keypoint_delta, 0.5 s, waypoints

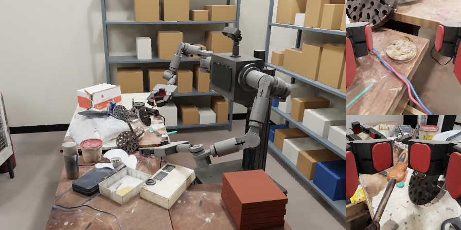R -138 694 2120, -34 22 -91, -94 0 35, 3. L -142 846 1702, -59 37 72, 79 9 60, 106. Camera 889, 0 34 94, 100 0 0

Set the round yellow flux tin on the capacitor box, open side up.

R500500500495500502504500499 L481501498508484504509495517
